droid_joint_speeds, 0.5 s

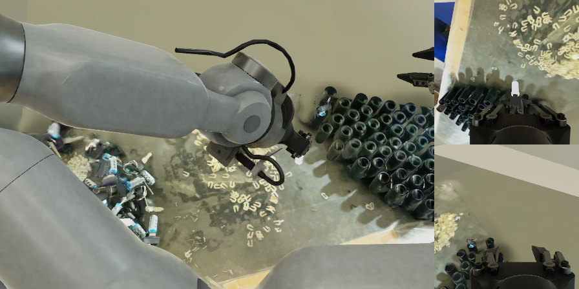R joints 44 3 -89 118 72 -26 -19, 474 -195 155, 49 59 -64, 76 -65 -1, 60. L joints 121 48 -71 -130 58 -17 16, 340 7 113, 16 -51 -84, 73 64 -24, 21. Camera -2 219 839, 43 -9 -90, -4 -100 7

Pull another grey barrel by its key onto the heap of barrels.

[0.00, 0.00, 0.00, 0.00, 0.00, 0.00, 0.00, 0.32, -0.50, -0.66, 0.39, -0.11, -1.07, -0.35, 0.52, 1.00]
